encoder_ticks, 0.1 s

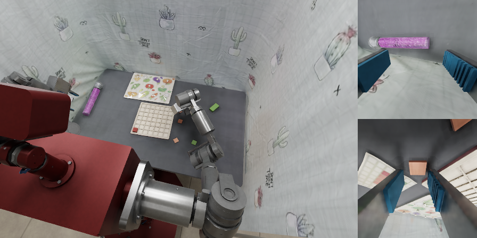R joints 148 -96 45 51 37 -75 -7, 537 -142 28, 30 30 -91, -71 70 0, 33. L joints 38 107 49 116 42 -125 -34, 374 395 150, 33 1 -94, -94 -3 -33, 74. Camera -36 -268 910, 49 11 -86, 22 -97 0
3730,954,2560,2626,2474,1199,1966,33,2482,3271,2610,3369,2525,629,1662,74

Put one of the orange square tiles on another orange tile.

3724,951,2557,2620,2471,1209,1967,32,2486,3273,2611,3372,2525,630,1661,74
